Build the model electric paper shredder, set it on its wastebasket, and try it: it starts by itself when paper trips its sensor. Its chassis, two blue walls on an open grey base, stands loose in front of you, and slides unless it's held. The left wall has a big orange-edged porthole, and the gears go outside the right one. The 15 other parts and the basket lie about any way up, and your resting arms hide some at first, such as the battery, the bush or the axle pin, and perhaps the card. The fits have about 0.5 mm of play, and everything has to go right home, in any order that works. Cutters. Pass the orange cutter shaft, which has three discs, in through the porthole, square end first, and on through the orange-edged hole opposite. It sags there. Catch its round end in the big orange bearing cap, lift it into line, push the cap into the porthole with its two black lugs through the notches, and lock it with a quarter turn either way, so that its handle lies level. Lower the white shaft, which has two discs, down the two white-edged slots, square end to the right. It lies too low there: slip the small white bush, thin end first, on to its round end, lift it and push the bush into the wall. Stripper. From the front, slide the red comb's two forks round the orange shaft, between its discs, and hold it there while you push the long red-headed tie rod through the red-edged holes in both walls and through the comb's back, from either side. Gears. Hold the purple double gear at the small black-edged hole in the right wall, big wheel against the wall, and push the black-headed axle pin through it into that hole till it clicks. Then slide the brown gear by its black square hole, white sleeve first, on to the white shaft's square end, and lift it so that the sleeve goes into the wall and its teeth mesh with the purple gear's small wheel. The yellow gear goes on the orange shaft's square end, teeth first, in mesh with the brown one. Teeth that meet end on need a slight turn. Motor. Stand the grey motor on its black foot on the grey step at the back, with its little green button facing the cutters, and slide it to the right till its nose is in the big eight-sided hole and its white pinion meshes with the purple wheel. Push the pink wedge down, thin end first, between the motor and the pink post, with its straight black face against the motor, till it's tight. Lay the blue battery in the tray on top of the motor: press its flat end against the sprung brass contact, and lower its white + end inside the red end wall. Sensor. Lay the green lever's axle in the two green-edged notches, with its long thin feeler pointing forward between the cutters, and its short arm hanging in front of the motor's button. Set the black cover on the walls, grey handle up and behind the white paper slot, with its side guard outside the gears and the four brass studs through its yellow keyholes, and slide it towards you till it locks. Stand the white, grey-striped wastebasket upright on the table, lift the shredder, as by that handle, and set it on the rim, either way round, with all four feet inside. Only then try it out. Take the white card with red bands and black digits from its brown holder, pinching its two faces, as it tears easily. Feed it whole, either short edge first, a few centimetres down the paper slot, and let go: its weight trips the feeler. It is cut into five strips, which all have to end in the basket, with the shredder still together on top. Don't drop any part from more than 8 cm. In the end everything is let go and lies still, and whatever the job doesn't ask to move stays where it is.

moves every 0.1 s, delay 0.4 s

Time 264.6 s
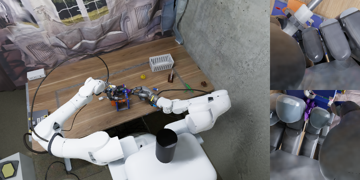C557 R494777427402516488502447415000e621718377 L460767414487596476505525597017e400699321

L521511512503491500490
L514513507502493501490
L508514506502494501490
L508515504501495500490
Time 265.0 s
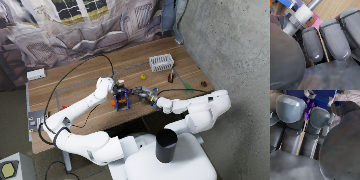C557 R494777427402516488502447415000e621718377 L467767425488598483481514597017e407705331

L506513503501496500490
L504507502
L503507500
L501507500
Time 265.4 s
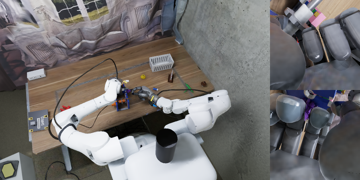C557 R494777427402516488502447415000e621718377 L470772428488598486472511595017e412710337

L501508500
L501508500
L500508500
L500506500
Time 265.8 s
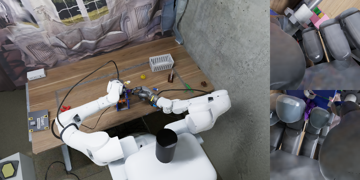C557 R494777427402516488502447415000e621718377 L471775429488598486470510595017e414712338

L500503499
hold
hold
hold
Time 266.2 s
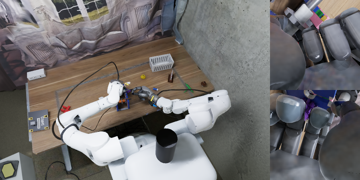C557 R494777427402516488502447415000e621718377 L471778428488598486470510595017e414713337

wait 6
L500501500
L500502500
L500505499
L499507500
L499507499
L499508499
L500509499
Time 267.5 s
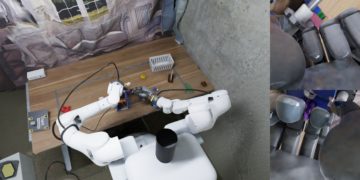C557 R494777427402516488502447415000e621718377 L472778428489598486470510595017e414714337

L500508499
L501508499
L500508500
L500507500
